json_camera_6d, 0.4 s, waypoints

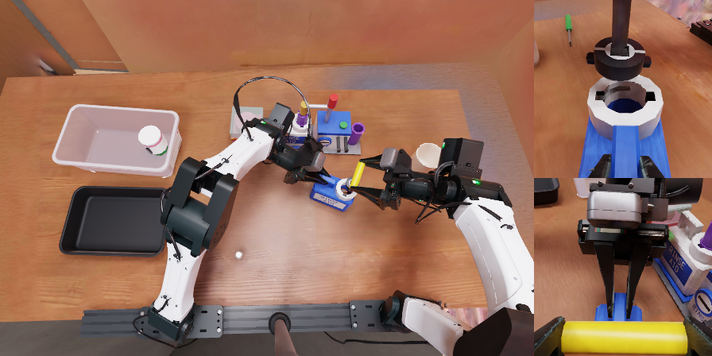R 208 -5 648, -83 -19 53, 38 -88 27, 63. L 145 2 741, 86 47 18, -40 86 -32, 14. Camera 801, -1 -35 -94
{"right": {"position": [0.208, -0.005, 0.648], "rotation": [-0.414, -0.426, -0.804, 0.378, -0.885, 0.273], "gripper": 0.063}, "left": {"position": [0.145, 0.002, 0.741], "rotation": [0.306, -0.202, -0.930, -0.402, 0.859, -0.318], "gripper": 0.014}}

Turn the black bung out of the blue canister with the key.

{"right": {"position": [0.272, 0.001, 0.627], "rotation": [-0.366, -0.451, -0.814, 0.480, -0.841, 0.250], "gripper": 0.022}, "left": {"position": [0.145, 0.002, 0.741], "rotation": [0.306, -0.202, -0.930, -0.402, 0.859, -0.318], "gripper": 0.000}}
